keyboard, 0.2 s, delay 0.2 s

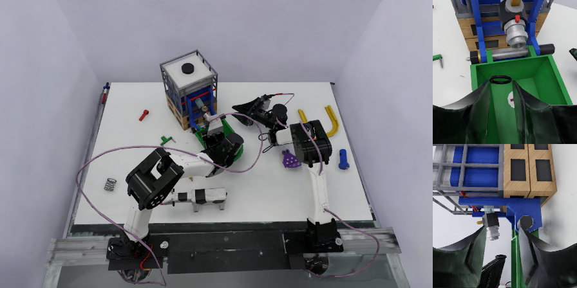R 102 883 704, -83 0 56, 0 100 1, 41. L -9 873 574, -33 24 91, 93 -8 36, 28. Camera 981, 2 86 52, 100 -2 0

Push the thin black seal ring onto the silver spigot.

L> d6 f2 w6 i2 q1 l1 x28
